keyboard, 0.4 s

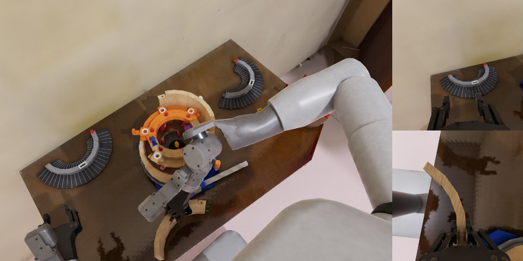R -71 784 165, -34 86 -37, -73 0 68, 13. L -334 689 150, -46 27 85, 88 2 47, 43. Camera 901, 0 88 48, 100 0 0

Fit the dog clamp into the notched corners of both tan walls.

R> d2 r7 w4 z15 L> d80 f15 s8 k11 e24 j1 x8
